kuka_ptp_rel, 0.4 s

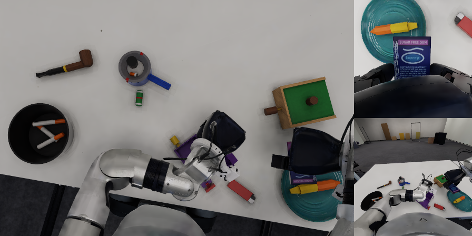R joints -92 -58 122 42 -87 -75 -87, 262 -243 132, -15 -26 -95, -28 94 -21, 49, tips -21 51 120, -23 115 120, -53 46 56. L joints -49 3 -77 -2 46 65 -41, 266 -77 57, -14 1 -99, 75 -65 -11, 18, tips 6 71 122, 12 104 121, 51 52 62. Camera 234 20 751, 10 2 -99, 22 -98 0

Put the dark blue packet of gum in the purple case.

R: PTP_REL {A1 -0.17, A2 -0.35, A3 -0.57, A4 -0.96, A5 1.07, A6 -0.22, A7 1.33}
R: GRIP(1.9)
L: PTP_REL {A1 -4.88, A2 2.39, A3 1.87, A4 -3.87, A5 -0.01, A6 2.05, A7 -5.53}
L: GRIP(54.8)
L: SET_thumb({thumb_x 3.7, thumb_y -13.6, thumb_z 2.5})
L: SET_index({index_x 3.1, index_y 12.1, index_z 2.4})
